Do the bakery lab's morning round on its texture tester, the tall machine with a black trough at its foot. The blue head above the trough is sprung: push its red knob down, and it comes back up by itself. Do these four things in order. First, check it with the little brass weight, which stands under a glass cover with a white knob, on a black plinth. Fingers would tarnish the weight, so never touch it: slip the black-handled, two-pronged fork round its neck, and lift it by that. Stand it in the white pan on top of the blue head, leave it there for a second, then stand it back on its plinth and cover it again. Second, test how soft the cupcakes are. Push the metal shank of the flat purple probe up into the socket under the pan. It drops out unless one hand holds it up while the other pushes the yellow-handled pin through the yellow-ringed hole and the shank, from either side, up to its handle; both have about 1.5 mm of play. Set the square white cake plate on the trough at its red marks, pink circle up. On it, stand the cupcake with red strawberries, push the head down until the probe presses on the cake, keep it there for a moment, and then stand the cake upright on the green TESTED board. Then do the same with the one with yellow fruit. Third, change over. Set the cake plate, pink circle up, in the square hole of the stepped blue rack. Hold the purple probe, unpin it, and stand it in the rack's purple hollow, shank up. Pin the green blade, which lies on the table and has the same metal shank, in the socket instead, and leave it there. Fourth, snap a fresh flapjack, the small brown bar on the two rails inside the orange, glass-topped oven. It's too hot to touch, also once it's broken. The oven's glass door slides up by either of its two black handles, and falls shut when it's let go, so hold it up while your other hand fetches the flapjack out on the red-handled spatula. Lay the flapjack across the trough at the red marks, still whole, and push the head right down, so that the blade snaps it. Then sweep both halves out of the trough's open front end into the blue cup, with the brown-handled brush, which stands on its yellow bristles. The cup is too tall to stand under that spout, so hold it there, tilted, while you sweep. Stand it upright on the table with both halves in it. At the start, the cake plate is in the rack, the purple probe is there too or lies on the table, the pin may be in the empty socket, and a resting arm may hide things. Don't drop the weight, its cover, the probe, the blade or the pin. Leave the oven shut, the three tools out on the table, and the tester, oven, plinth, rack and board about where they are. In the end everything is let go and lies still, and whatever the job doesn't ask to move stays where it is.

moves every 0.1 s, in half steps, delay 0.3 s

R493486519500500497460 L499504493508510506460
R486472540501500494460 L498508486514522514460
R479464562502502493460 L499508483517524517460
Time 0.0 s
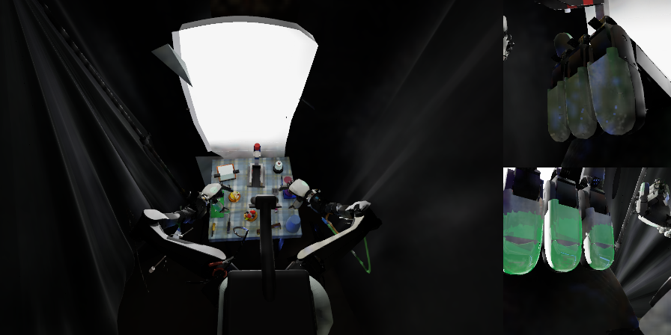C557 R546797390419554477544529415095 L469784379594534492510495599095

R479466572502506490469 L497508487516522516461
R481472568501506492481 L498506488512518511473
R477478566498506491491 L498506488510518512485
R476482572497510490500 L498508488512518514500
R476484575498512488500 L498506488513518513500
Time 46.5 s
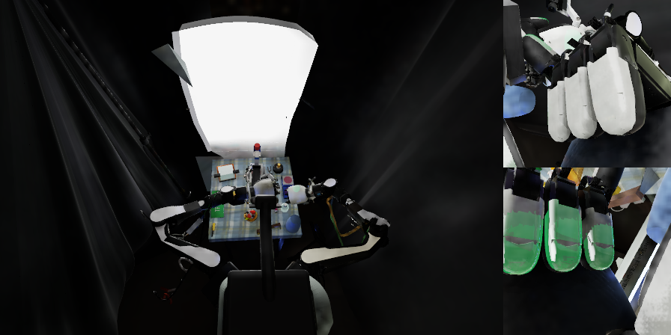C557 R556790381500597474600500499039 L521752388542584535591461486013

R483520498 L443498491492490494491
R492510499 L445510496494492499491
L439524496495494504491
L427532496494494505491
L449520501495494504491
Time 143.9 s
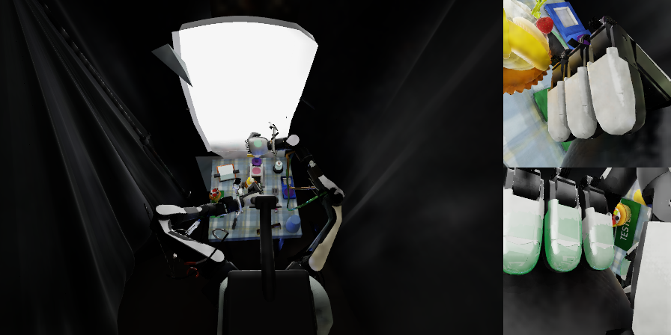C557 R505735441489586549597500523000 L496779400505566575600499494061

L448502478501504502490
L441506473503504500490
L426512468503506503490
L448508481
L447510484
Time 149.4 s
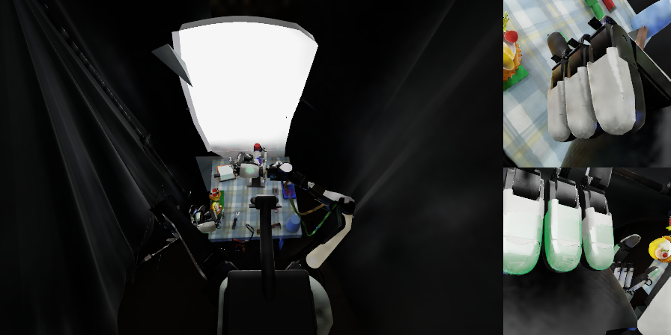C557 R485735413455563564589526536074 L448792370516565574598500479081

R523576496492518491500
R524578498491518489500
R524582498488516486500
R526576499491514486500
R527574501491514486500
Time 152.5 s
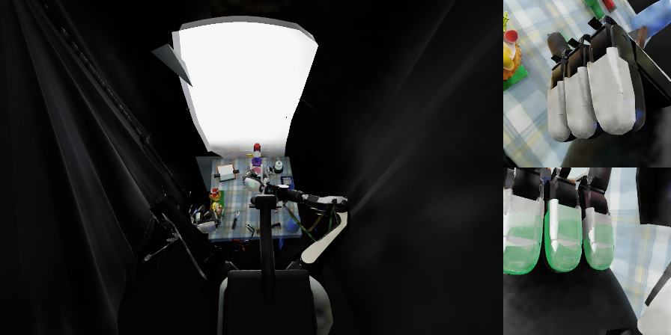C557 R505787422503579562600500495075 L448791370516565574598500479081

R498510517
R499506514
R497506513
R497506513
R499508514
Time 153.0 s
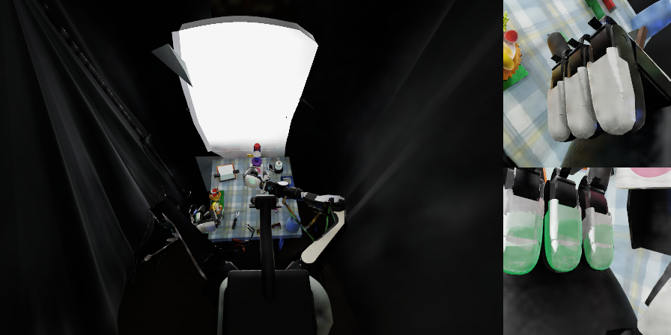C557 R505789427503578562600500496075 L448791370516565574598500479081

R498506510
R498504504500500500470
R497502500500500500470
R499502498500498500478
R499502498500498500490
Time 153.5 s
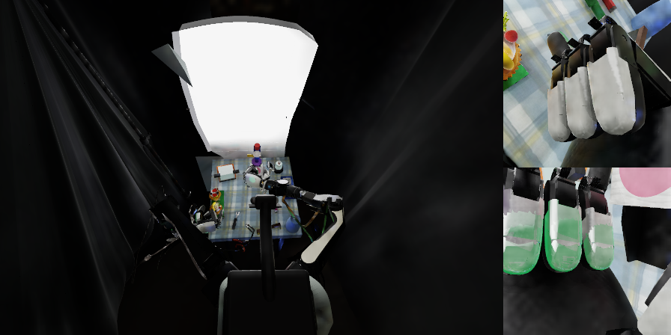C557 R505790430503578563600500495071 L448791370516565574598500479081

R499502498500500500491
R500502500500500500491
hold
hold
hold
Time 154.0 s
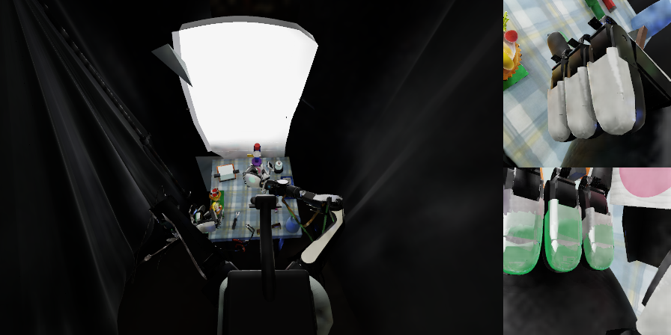C557 R505790430502578563600500496061 L448791370516565574598500479081

hold
R501494492
R500488484
R500484469
R499484459
R499486446
R498488439
R525484445
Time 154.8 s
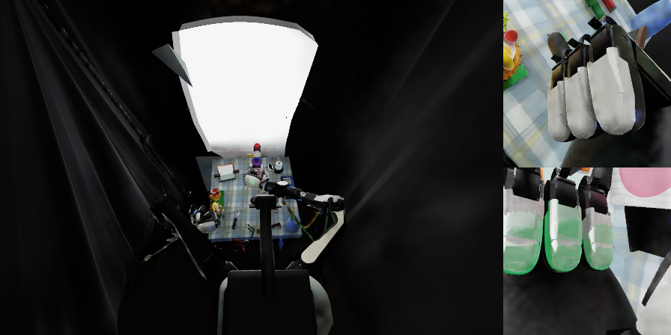C557 R505789427503578563600499496061 L448791370516565574598500479081

R552478456496498501490
R579478486
R591480510504498499490
R595486520
R565490516
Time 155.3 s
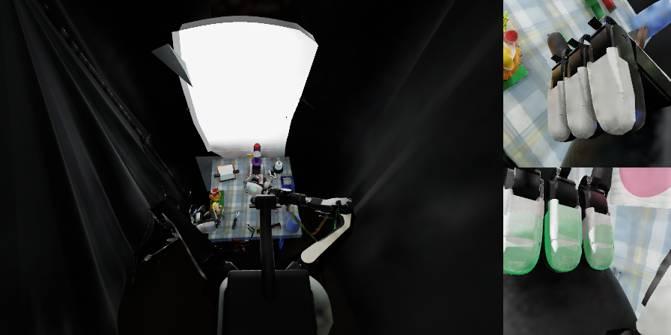C557 R509786414500579561600501499060 L448791370516565574598500479081

R564498517503500497490
R568508519
R579512523502496499490
R562506521
R559512521
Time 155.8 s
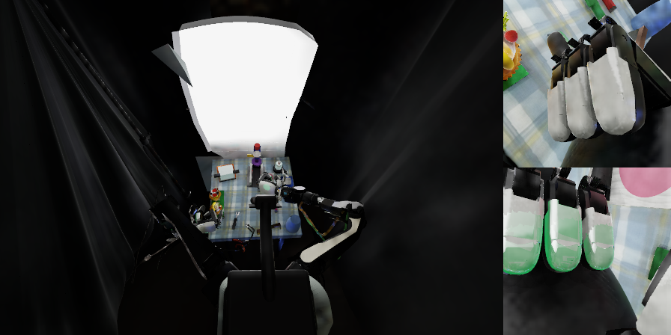C557 R523786416499579562600501501060 L448791370516565574598500479081

R559522521503498500490
R568532522
R551522520
R541524518500498500490
R533526514
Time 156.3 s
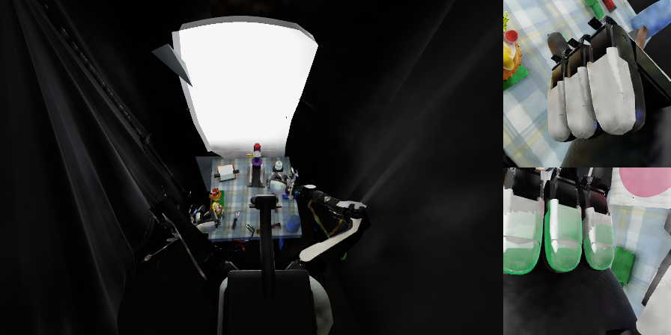C557 R538790420498578562600500503060 L448791370516565574598500479081

R534532513
R533530514
R522518510
R514516507
R507516505
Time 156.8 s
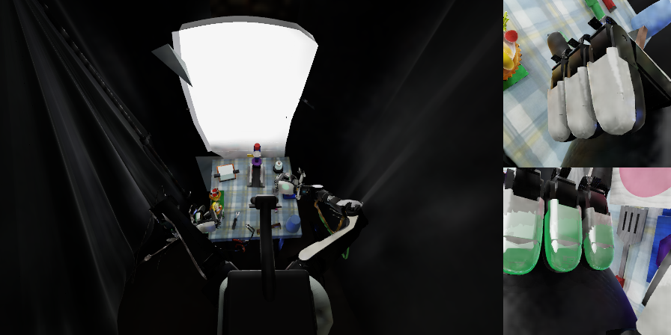C557 R549798424498578562600499504060 L448791370516565574598500479081

R507516505500498500490
R504512505
R504510505
R505510503
R505512503
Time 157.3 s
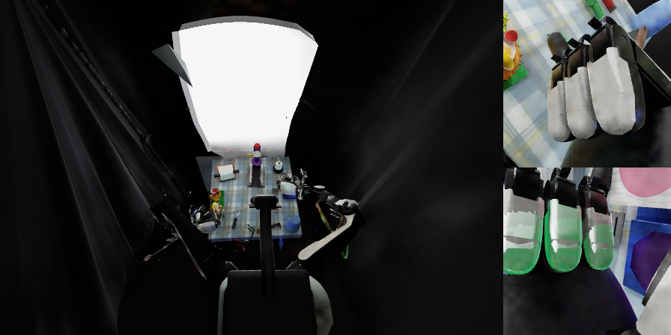C557 R551802425498578562600499505060 L448791370516565574598500479081

R504506505
hold
R500496503
R500496503
R500496503
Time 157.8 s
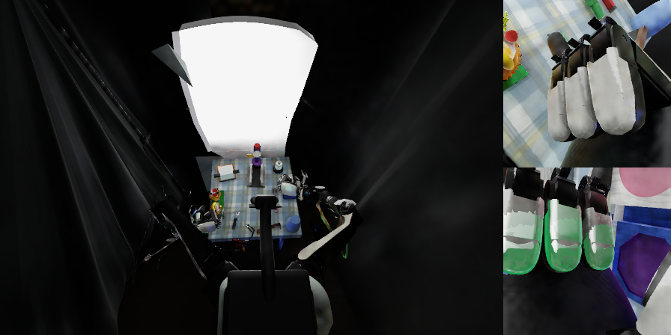C557 R552805426498579562600499505060 L448791370516565574598500479081

R501496502
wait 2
R500504500503500500490
R501510502
R502514499
R498514494
R495510491
R498510491
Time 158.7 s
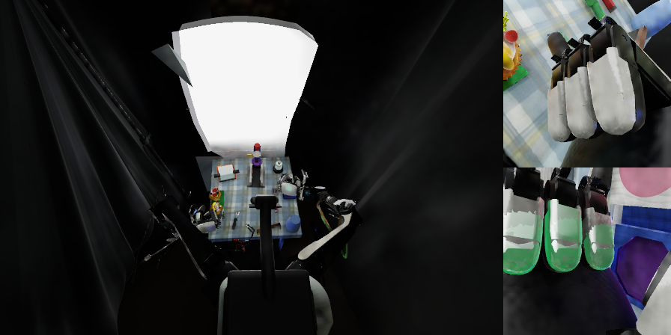C557 R553805426498577563600499505060 L448791370516565574598500479081

R499512496
R499514498
R497512497500500500524
R500504500500500500524
R500502500500500500518
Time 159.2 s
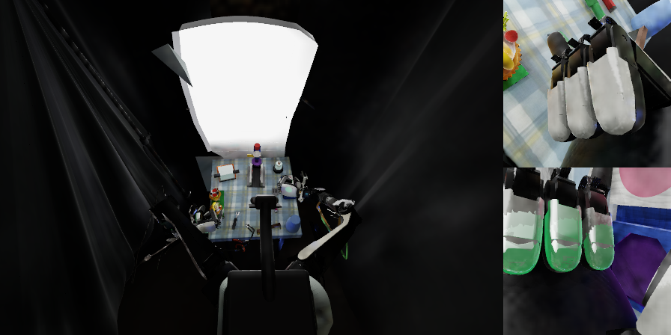C557 R553807425498577563600499505060 L448791370516565574598500479081

R500502500500500500511
R500502500500500500508
R499502498500500500506
R500502500500500500505
R500502500500500500505
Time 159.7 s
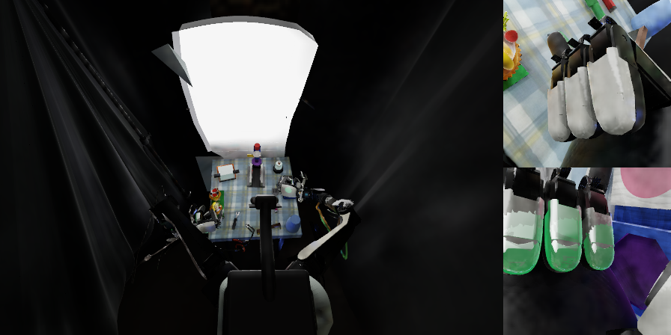C557 R552808425497577564600499505073 L448791370516565574598500479081

R500502500500500500505
hold
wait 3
R501480494 L505484509512504508460
R500460487 L511468519524510516460
R499440480500498500460 L515460527529512520460
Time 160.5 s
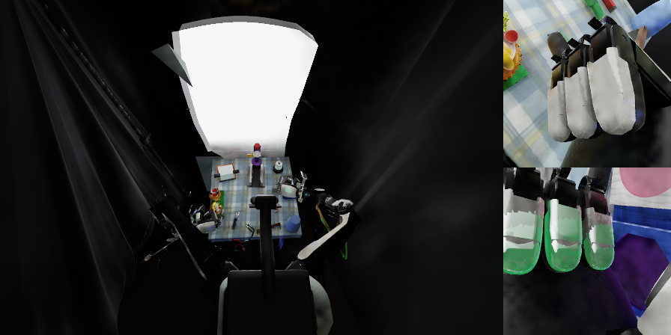C557 R552809425497577564600499505075 L448791370516565574598500479081

R502428483500498500460 L514456530531512521473
R490426485503490500468 L513462525527510519485
R477424488506484501485 L511468522523510518495
R470430492506480501495 L508474519520508515500
R461432494504476502500 L508474519520508515500
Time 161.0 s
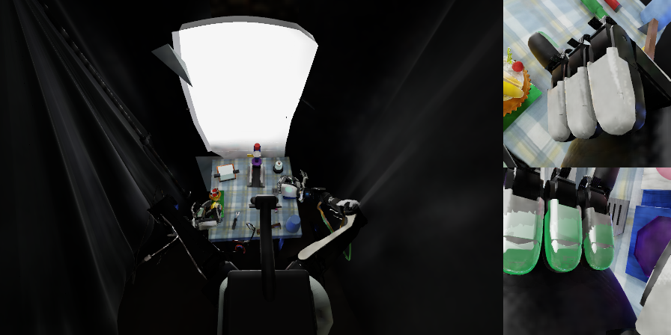C557 R551799422495578563600500507046 L450784375514551585595518473033

R456432495504474502500 L509474521520508515500
R453434497506474501500 L509474521522508513500
R450436500506474501500 L508474522523508515500
R450438503507472502500 L508476522523508515500
R451442504505474503500 L505476522520508515500
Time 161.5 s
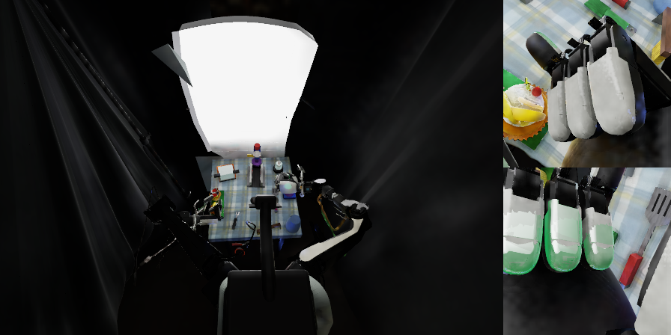C557 R540783419482577562596500528037 L453778380516536592589536471031

R443446503503472503500 L507478520520508515500
R439444504504472502500 L508476522524508516500
R440448506505472503500 L508478522523508515500
R437452508504472502500 L508478522522508513500
R434456511503472500500 L508478522523508515500
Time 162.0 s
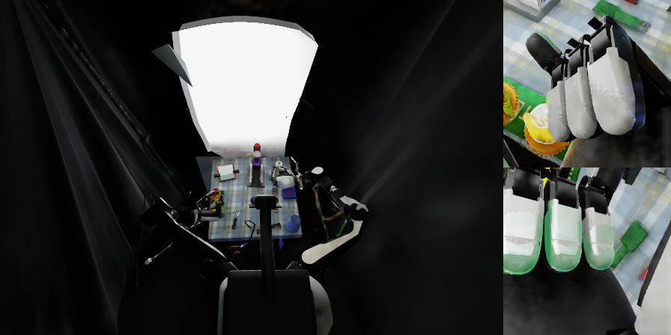C557 R531771419470575558589500546037 L456773383519524595582549471031

R434456511504474502500 L507480520520508515500
R436468517503478503500 L508478525524508516500
R438480523501482502500 L509474529529510520500
R457492517500490500500 L511472532531510521500
R474496506 L513472531531512521500
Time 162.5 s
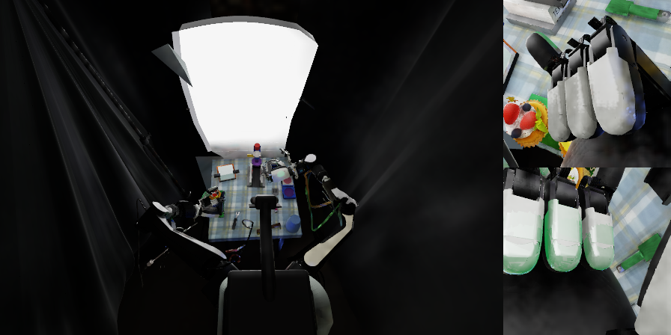C557 R518761421457573553577500564037 L458769387525510596573563475031

R489500499 L513472531532512520500
L511474532534512521500
L513476534534510521500
L514476533532510520500
L516478531531512518500
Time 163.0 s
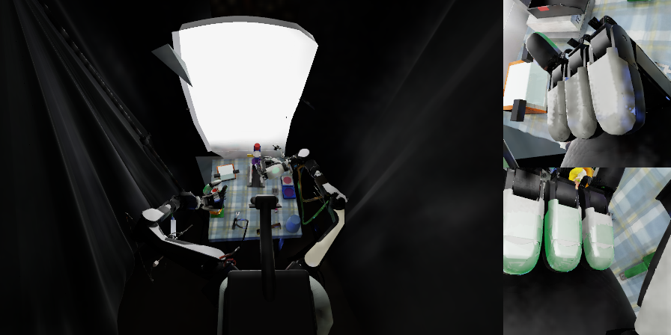C557 R511759424453573550573500569037 L462763393535491593558580486031

L516478531532512520500
L517480533532512520500
L518480531532512520500
L518482531532512520500
L518482531532512520500
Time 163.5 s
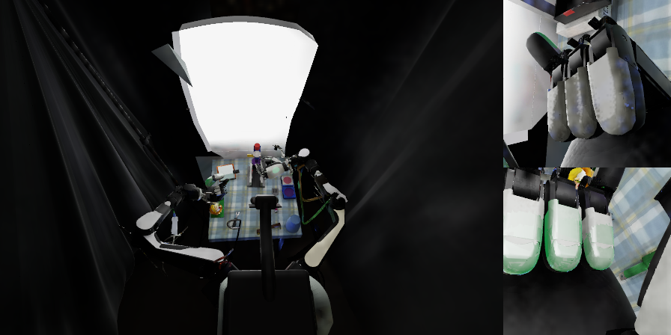C557 R511759424453573550573500569037 L465759400548475584542591503031

L518482531531512518500
L518484531531512518500
L518486531532512520500
L520486533531512521500
L521486532531512521500
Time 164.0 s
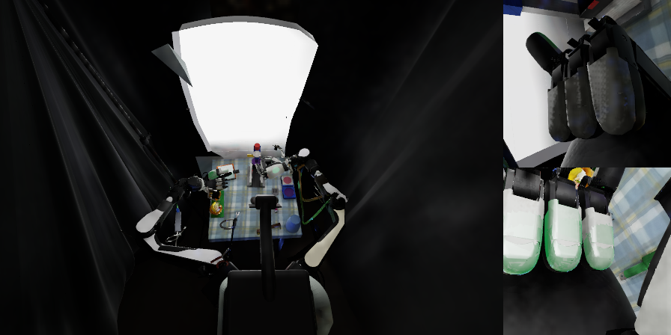C557 R511759424453573550573500569037 L470755407563463568526593526031

L521486532531512518500
L523488530531512518500
L521490532529512520500
L524490532531514521500
L523492533531512518500
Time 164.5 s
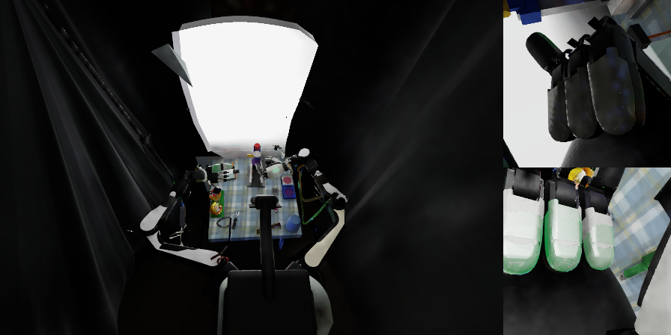C557 R511759424453573550573500569037 L473753413575460552514588546031

L524492532531512518500
L524494532529512520500
L527494532529512520500
L528494534531512518500
L530498533530512517500
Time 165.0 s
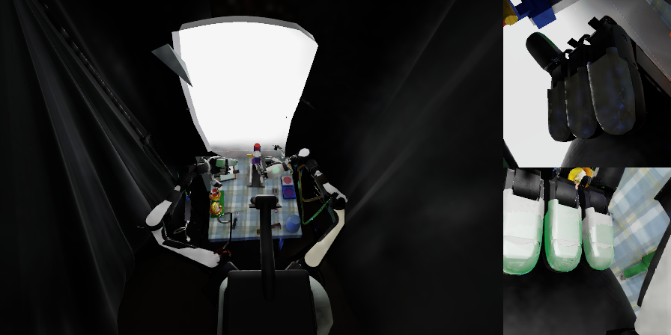C557 R511759424453573550573500569037 L478752419587464533506575566031

L527498529524508514500
L524498522517506512500
L520498515513506510500
L517498512509504505500
L517498512508502504500
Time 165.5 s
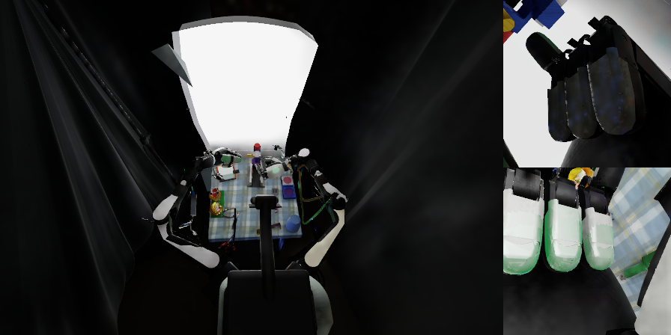C557 R511759424453573550573500569037 L484752426595474516502558582031

L515500511508502504500
L516500510509504505500
L515500511508504504500
L509500508
L504498505
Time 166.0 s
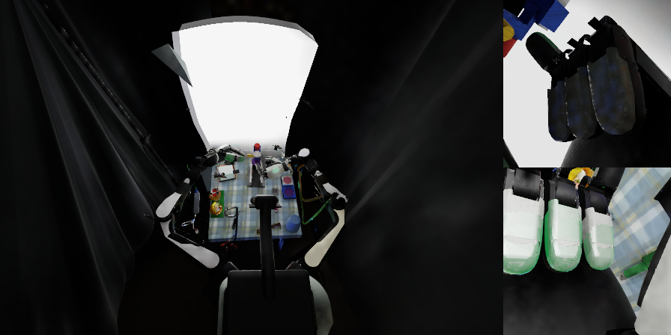C557 R511759424453573550573500569037 L487753428597477511502551586031

hold
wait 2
R492504506 L515498503
R486508514 L529498504
R484510516 L535500502
R479510512 L534500500
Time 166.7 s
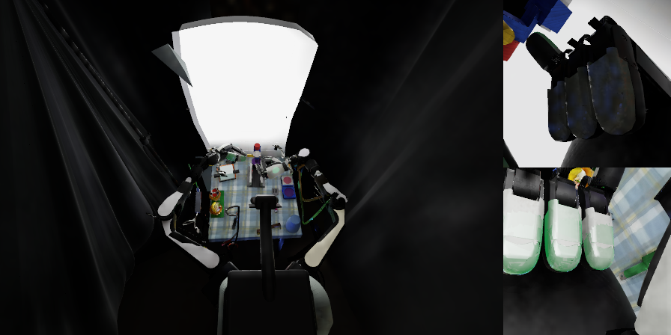C557 R511759424453573550573500569037 L489753429597477510502550587031

R479508509 L528500500
R482508510 L523500499
R485506507 L518500500
R488506507 L512500498500500500471
R486506509 L507500499500500500471
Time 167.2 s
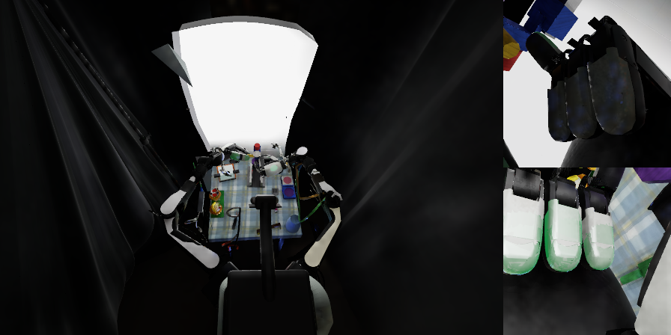C557 R508760428454573550573499568037 L494753430597478511502550587031

R485506510 L503500497500500500482
R488506505 L502500499500500500491
R492504499500498500464 L503500497501502502491
R496502498500498500464 L503500497500502500491
R497502500501500502477
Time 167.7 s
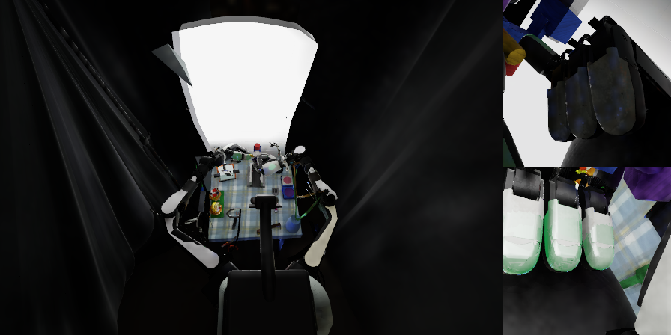C557 R506761430454573550573499568037 L495753431597478511502550587013

R497502500501500502486
R499502498500500500486
R499502498500500500486
hold
hold
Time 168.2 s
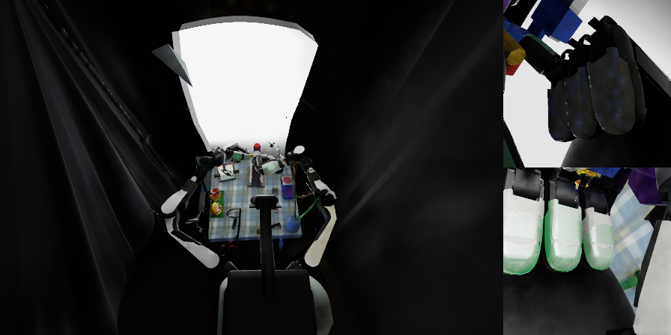C557 R506761430453573550573500568018 L495753431597478510502549587013

hold
hold
R499498498 L494500499
R499494498 L487502500
R499494498 L481502503
L480502504
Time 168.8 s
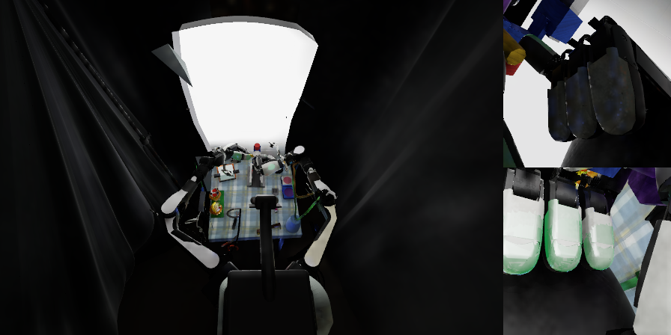C557 R506761430453572550573500568018 L495753430597478510502549587013

L467500504
L454500502
L446500504
L446500504
R500516500 L459500503
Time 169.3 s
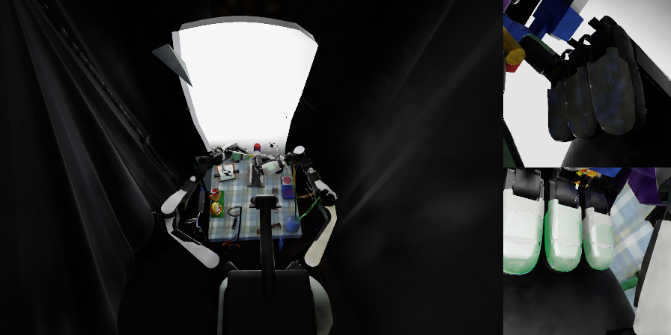C557 R506761430453572551573500568018 L493753430597477508504548587013

R498530501 L471502503
R497542500 L484502503
R499544498 L491504502
R505528481 L493504501
R514512467 L493502501
